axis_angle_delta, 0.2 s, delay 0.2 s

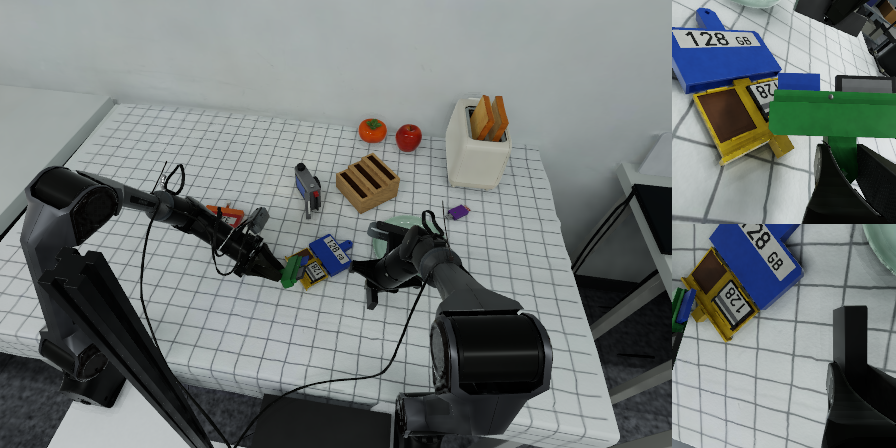R 245 -189 68, 18 31 -93, 8 -95 -30, 14. L 248 19 54, -19 -84 -51, -89 -7 46, 20. Camera -158 -172 766, 61 9 -78, 16 -99 1

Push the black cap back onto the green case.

right position: 1.6 3.9 2.2; rotation: 0.84 0.43 -0.34 21.2; gripper: 0.0
left position: -0.3 -0.4 0.4; rotation: -0.94 0.21 -0.28 1.6; gripper: 0.0
